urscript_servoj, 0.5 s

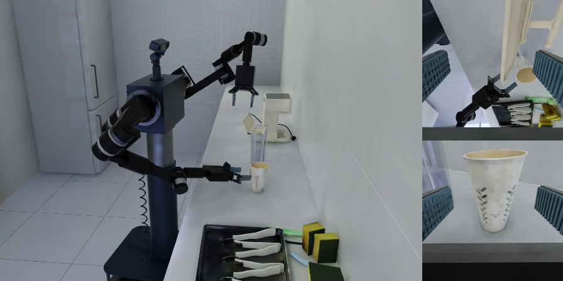R joints -48 12 -120 89 -25 -30, 523 -142 100, 76 61 -21, 63 -78 0, 82. L joints -33 71 -58 55 -105 44, 456 123 349, -2 -26 -96, 100 -4 -1, 83. Torso joints 188. Base. Camera 753 -1740 852, -23 91 -34, 97 24 0
servoj([-0.8416, 0.2148, -2.0907, 1.5471, -0.4390, -0.5165]) # right
rq_move(6) # right
servoj([-0.5803, 1.2362, -1.0197, 0.9644, -1.8329, 0.7618]) # left
rq_move(5) # left
set_torso([0.188])
set_base([0.000, 0.000, 0.0000])

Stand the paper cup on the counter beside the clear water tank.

halt
